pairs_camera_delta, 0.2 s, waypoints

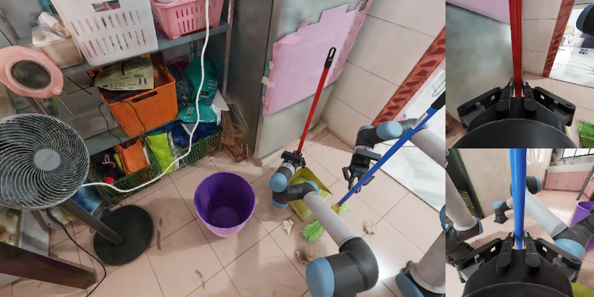R 586 176 938, -37 90 -24, -91 -31 27, 19. L 404 31 1139, 56 -44 70, 82 40 -41, 19. Camera 1205, -1 -63 -78

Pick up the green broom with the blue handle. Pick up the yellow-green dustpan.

R: position x=+9 y=+18 z=+5 rotation rx=+0.5 ry=+0.0 rz=+0.2 grip=-18 | L: position x=+0 y=-1 z=-1 rotation rx=-0.2 ry=+0.0 rz=+0.0 grip=-19
